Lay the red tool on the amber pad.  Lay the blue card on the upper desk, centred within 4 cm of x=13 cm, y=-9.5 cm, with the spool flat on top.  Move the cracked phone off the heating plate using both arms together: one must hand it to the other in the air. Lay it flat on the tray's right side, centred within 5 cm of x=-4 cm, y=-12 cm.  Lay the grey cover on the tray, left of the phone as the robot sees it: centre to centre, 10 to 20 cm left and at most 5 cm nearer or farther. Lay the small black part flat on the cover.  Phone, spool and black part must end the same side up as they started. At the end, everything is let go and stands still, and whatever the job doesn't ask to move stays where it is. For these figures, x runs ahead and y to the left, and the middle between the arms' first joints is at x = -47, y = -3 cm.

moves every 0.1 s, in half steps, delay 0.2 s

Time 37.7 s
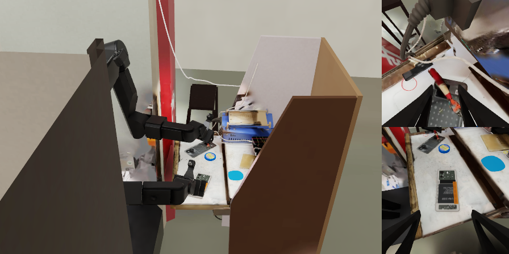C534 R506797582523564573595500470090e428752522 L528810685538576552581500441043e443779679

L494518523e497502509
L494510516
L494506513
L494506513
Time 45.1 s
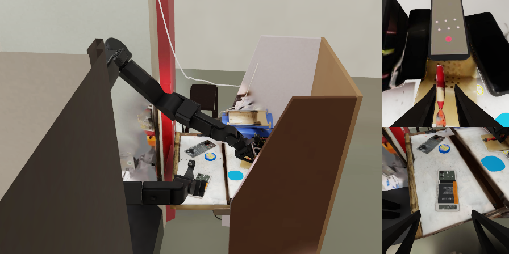C534 R506797582523564573595500470090e428752522 L578802631563577491486501401031e486747677

L476462504
L461460506499504496540
L454484528502500496540
L457496533503500498529
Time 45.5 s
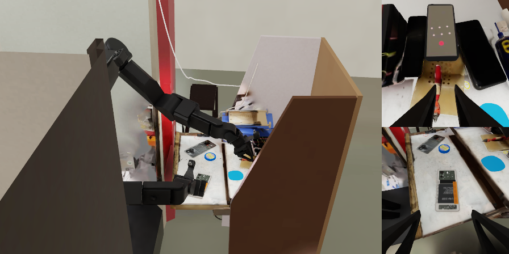C534 R506797582523564573595500470090e428752522 L575795627563577489485499401038e485749679

L464496521502500499510
L477490515
L478498517502500499505
L478506524504500499505
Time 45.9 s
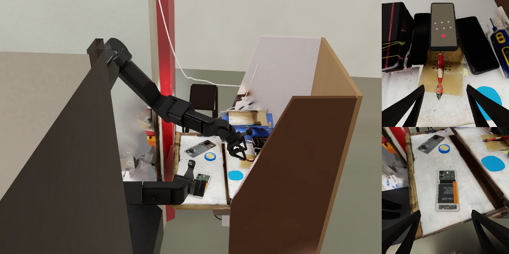C534 R506797582523564573595500470090e428752522 L568792629563577489485499401073e480755685

L479512526
L480512525
L481510522e493506526
L484508523e494504528
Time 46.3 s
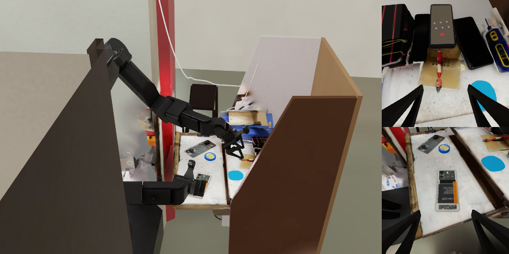C534 R506797582523564573595500470090e428752522 L564790629564576489484499401076e478757687

L486510523
L490510521
L490516518
L494518520
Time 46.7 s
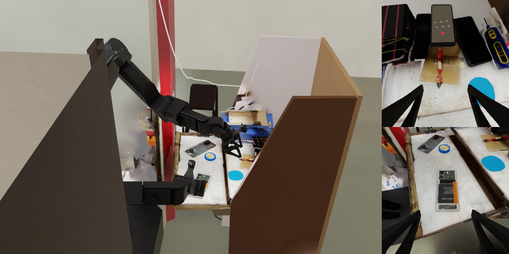C534 R506797582523564573595500470090e428752522 L562789630564576489484499401076e478757689

L495518522
L495518522
L495518522
L498514518
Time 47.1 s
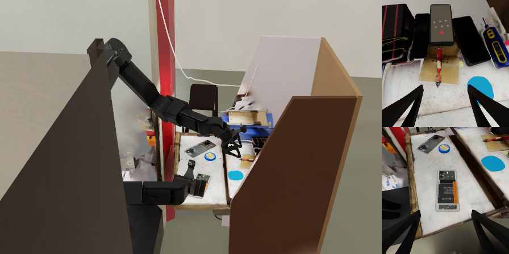C534 R506797582523564573595500470090e428752522 L562789630564576489484499401076e478758689

L499506510
hold
hold
hold
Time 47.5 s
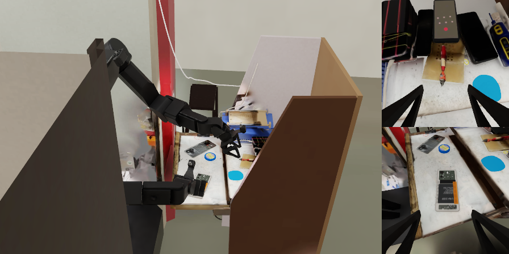C534 R506797582523564573595500470090e428752522 L561791632564576490485500401076e476759690

L492504498497502499500e489510502
L471516495493510500500e462534508
L441532501488516503500e424564516
L419540519485516503500e388582523
L408536546486516500500e362586526
L403530575491512497500e344576528
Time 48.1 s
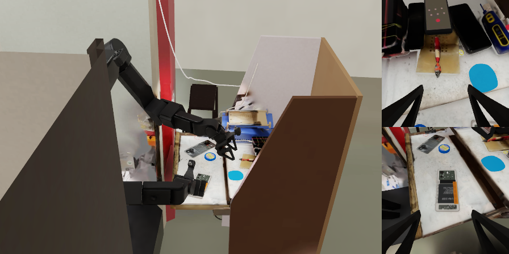C534 R506797582523564573595500470090e428752522 L554795632563576482475497403076e466766692

L404522601498504494500e341560527
L411518608504500495500e353542524
L426510596506500494500e382524517
L457500566504498495500e428512511
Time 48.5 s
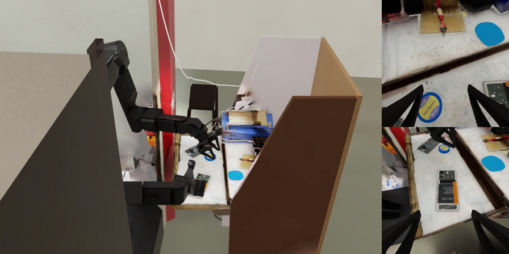C534 R506797582523564573595500470090e428752522 L533804646561575474465496407076e438780697

L486492530e472504504
L503490508
L507490500
L508492502
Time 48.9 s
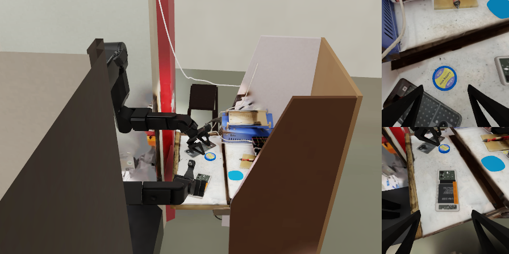C534 R506797582523564573595500470090e428752522 L524806656562575476464499407076e423783699

L507492500
L507494500
L504494499
L504496499
L505494497
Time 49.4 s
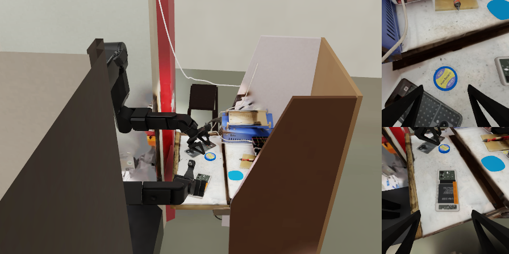C534 R506797582523564573595500470090e428752522 L524806657562575476465500406076e423783699

L503496498
L503496498
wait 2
L513520494e511500495
L532562486e526498488
L532586484e532498486
L506570484502500511500e517498486
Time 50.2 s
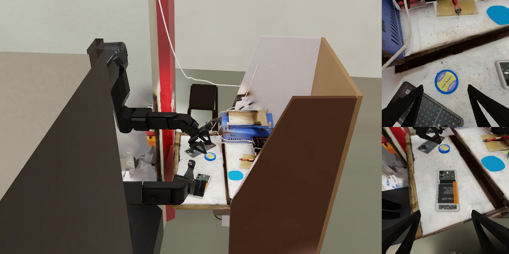C534 R506797582523564573595500470090e428752522 L527805657565572476465500406076e425783699

L491536487501500509500
L491516487
L492512488
L494510487
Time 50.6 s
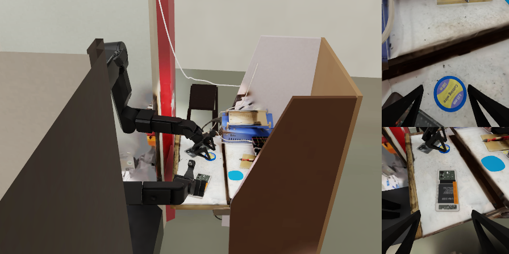C534 R506797582523564573595500470090e428752522 L531814656564573477465501406076e428783698

L494510487
L495508489
L497504495
hold
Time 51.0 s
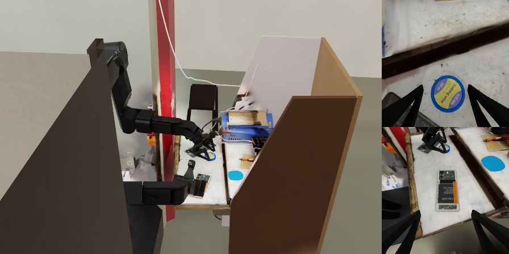C534 R506797582523564573595500470090e428752522 L530815655563574477465500406076e428783698

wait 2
L499502498500500500492
L499502498500500500492
L497502499500500500485
L498500501500500500485
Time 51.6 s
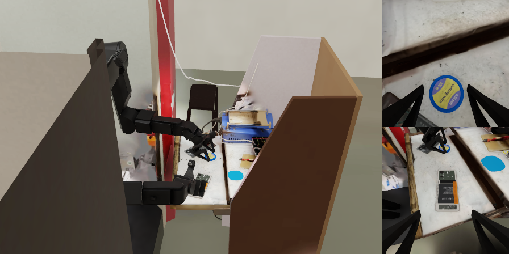C534 R506797582523564573595500470090e428752522 L530815655563574477465500406072e428783697

L498500501500500500485
L500500500500500500485
L498500501500500500485
L498500501500500500492
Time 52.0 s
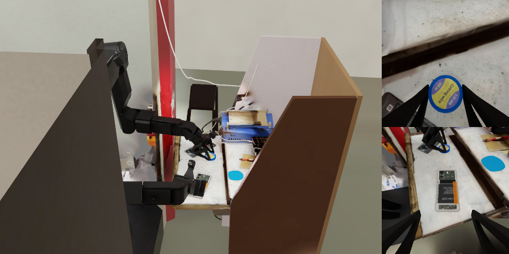C534 R506797582523564573595500470090e428752522 L530815655563574477465500406056e428783697

L500500500500500500492
L503498501500500500492
hold
hold
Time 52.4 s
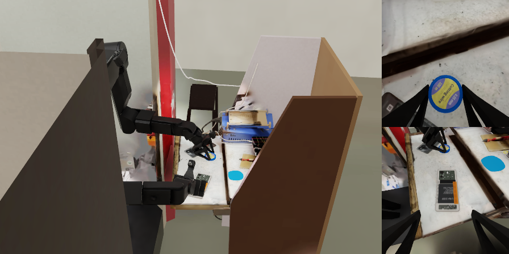C534 R506797582523564573595500470090e428752522 L530815655563574477465500406055e428783697

hold
L497478502
L494456502
L504432488499502496490
L512416475498504494490
L534416442497508495490
L555410416496510491490
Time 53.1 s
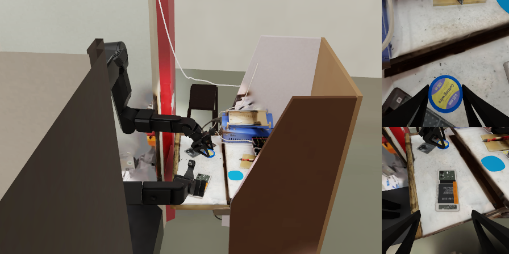C534 R506797582523564573595500470090e428752522 L529809655560577478465500406055e430782696

L557432412497510492490e584480467
L543468424499508498490e571480477
L535496437501510502490
L523500461
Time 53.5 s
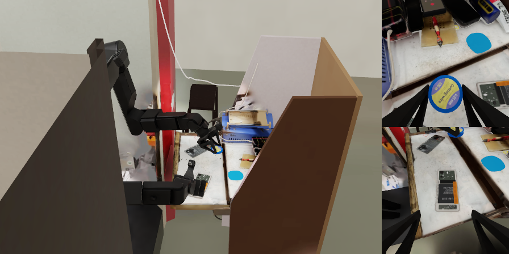C534 R506797582523564573595500470090e428752522 L537794640562573473460500409055e441780690

L524498453498506501490
L532500443500506500490e553476482
L541498430501506502490e567468478
L529496453503506501490
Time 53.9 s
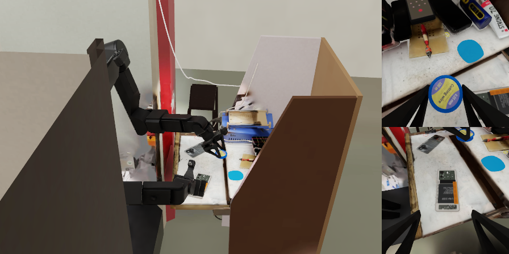C534 R506797582523564573595500470090e428752522 L542794631560574471456500410055e448777686

L525502455500506500490
L529506445498506501490
L538502430499508503490
L528494451e551466486
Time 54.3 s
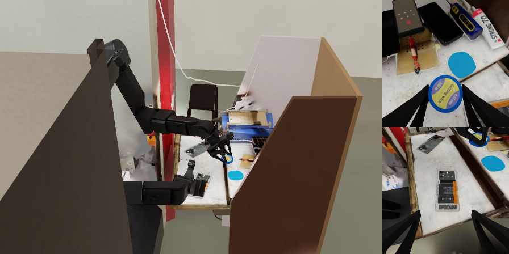C534 R506797582523564573595500470090e428752522 L548794622560574469453501412055e458773682

L521508460e546468494
L529526467506504498490
L526542481505502504490
L515542486
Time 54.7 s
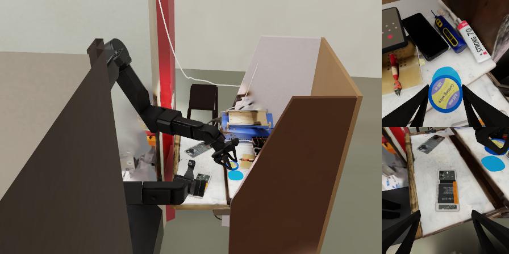C534 R506797582523564573595500470090e428752522 L553794609559573465450500414055e466767677

L500534486
L499528496e516488506
L503510498e517488511
L509500511505502497490
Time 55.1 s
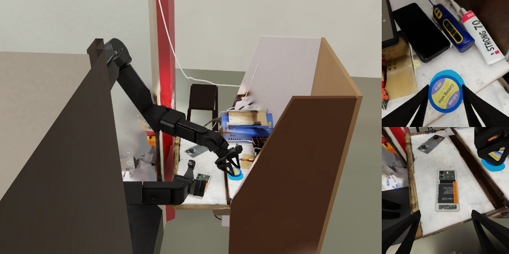C534 R506797582523564573595500470090e428752522 L555801606557575466450499414055e469764675

L516500525
L515502523
L514502522
L514500522
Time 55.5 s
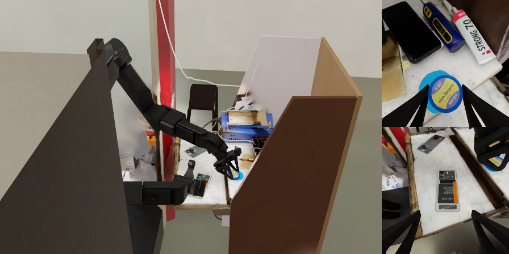C534 R506797582523564573595500470090e428752522 L554801603556575464448498415055e471763675

L510500520503498498518
L505502511502498499518
L501500502500500500514
hold
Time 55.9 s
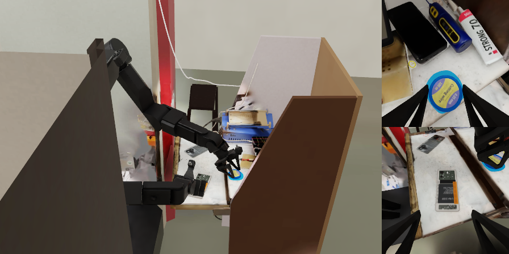C534 R506797582523564573595500470090e428752522 L556802606557575466449500414064e471763676

hold
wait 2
L495488503
L488476508
L479460511498500497512
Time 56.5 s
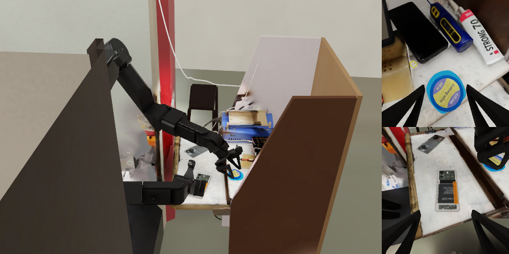C534 R506797582523564573595500470090e428752522 L556802607557575466449500414071e471763676

L468454514498500497512
L464468514499500498515e484516534
L469472511499502498510e493508533
L480484506499504498506
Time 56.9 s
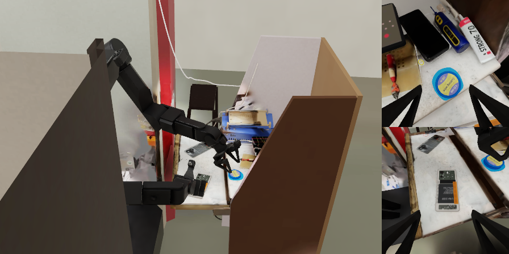C534 R506797582523564573595500470090e428752522 L553794609557575467450500413083e470765679

L489494498
L486508493
L485510495
L485510495
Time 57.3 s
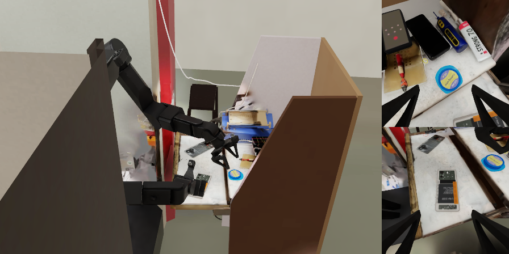C534 R506797582523564573595500470090e428752522 L552790611558574467449501414090e470765683

L487510494
L490508495
L495502496
L495500496
L498500497
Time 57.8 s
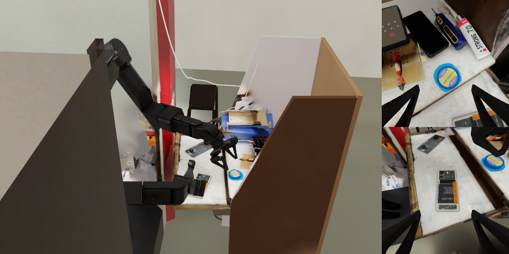C534 R506797582523564573595500470090e428752522 L550791611557575466449500414090e469766683

hold
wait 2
L497504507500496500500e494504499
L493512529503486501500e481514503
L485522558502472503500e462528508
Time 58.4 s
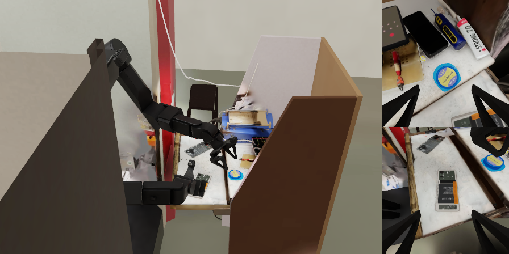C534 R506797582523564573595500470090e428752522 L550791611558574466450500414090e468766683

L475530586502458506500e446538512
L463530612503446505500e429544515
L450530628501440504500e418546520
L434528641499436503500e410544523
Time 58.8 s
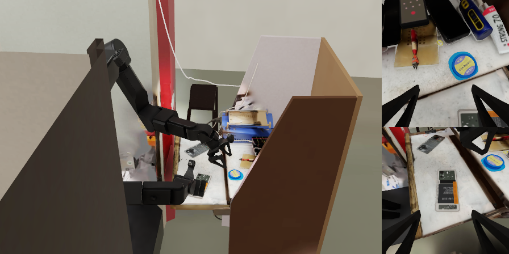C534 R506797582523564573595500470090e428752522 L546797624562577483472501404090e460771684

L424522650499434503500e407538525
L416516646498436501500e408532527
L417508633499440498500e415524524
L423504612498450497500e428518521
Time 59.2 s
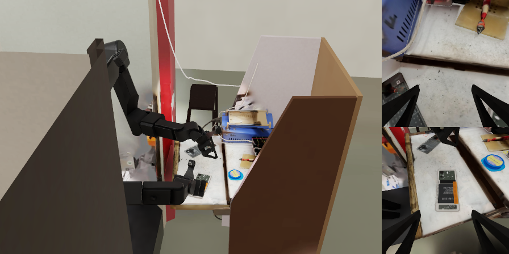C534 R506797582523564573595500470090e428752522 L531803652560579512519502402090e443780687

L440498587499462496500e444512517
L463494557502476496500e467506512
L490492528501490497500e490502507
L503492515
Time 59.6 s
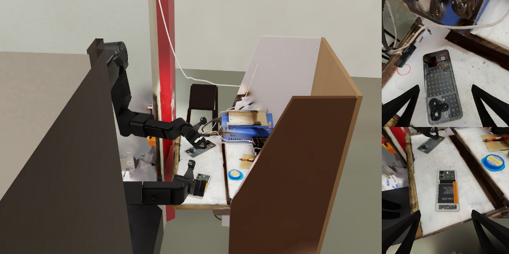C534 R506797582523564573595500470090e428752522 L516805670553579530549500413090e429783690

L503496512
L503496512
L503496512
L502496511
L502498506
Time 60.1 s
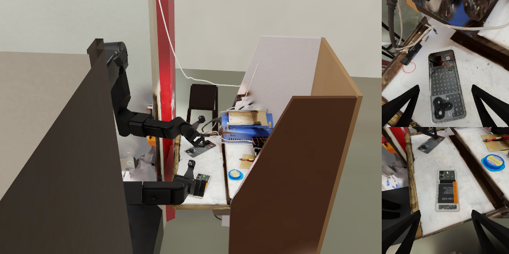C534 R506797582523564573595500470090e428752522 L515805672553579531551499414090e428783690

hold
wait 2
L507514503e503500501
L515546505e506500498
L517578508501496504500e508498495
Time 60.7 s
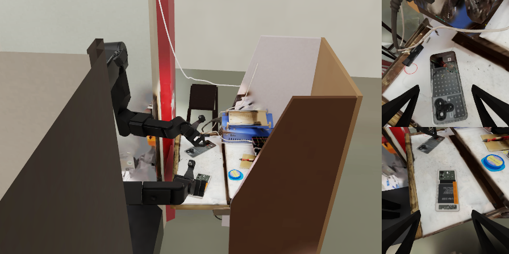C534 R506797582523564573595500470090e428752522 L516804673554578532551499414090e428783691

L509574511504494507500e510498493
L506540501502498506500e508498495
L508508490
L506502491
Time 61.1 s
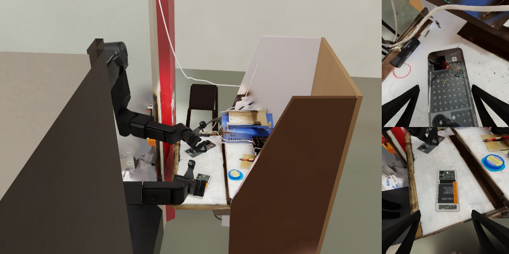C534 R506797582523564573595500470090e428752522 L517815676552578534553501415090e428783691

L506502491
L506502491
L506502491
L505502492
L501502494
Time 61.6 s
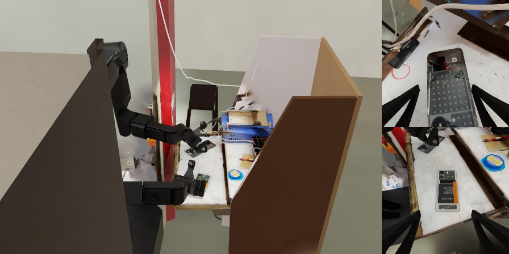C534 R506797582523564573595500470090e428752522 L518816676552578534553501415090e428783691

L499502496
L499502496
L499502496
L499502496
L499502496
L498502497
L498502497
L498502497
L498502497
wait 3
L498502497498500501494
L499502498498500501494
L499502498500500500488
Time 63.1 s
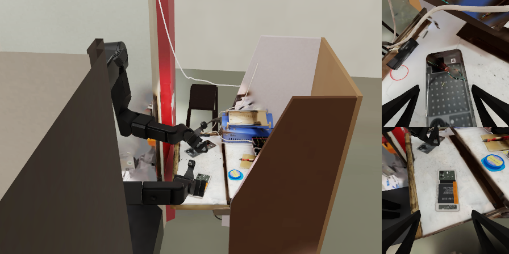C534 R506797582523564573595500470090e428752522 L519816676552578534553501415089e429783690

L499500503500500500488
L501500504500498500488
L500500507502498499488
L501500504502500499488
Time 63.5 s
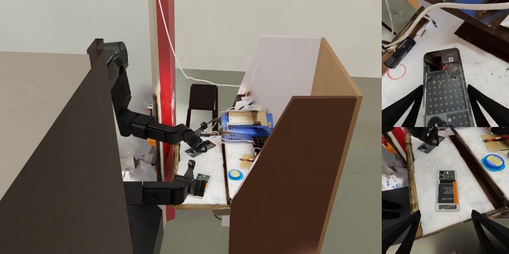C534 R506797582523564573595500470090e428752522 L519816675552578533553500415074e429783690

L501500504500500500488
L501500504500500500494
L501498504502500499494
L499498503500500500494
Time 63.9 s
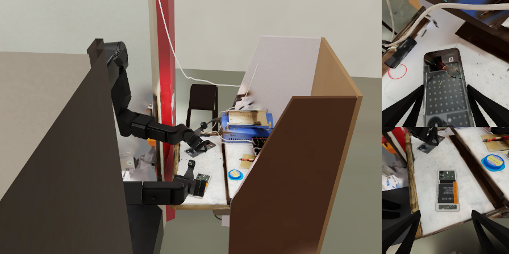C534 R506797582523564573595500470090e428752522 L519816675552578533554500416073e429783690

L501498502500500500504
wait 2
L497478495
L493458490500502500500
L500450464499514496500
L508448442500524493500
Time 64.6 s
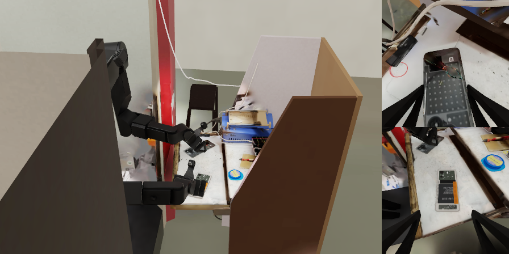C534 R506797582523564573595500470090e428752522 L517815674550580533553501415073e429783690

L507464460503518493500e522494519
L510478457500520493500e528494520
L520480446503530493500
L519478452503522493500
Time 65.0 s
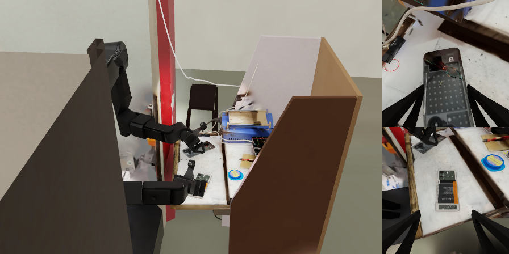C534 R506797582523564573595500470090e428752522 L516810664553581526543501409073e431783690

L517480441498524494500
L516484430499530496500
L513482444501524494500
L514494452499516496500e532492501
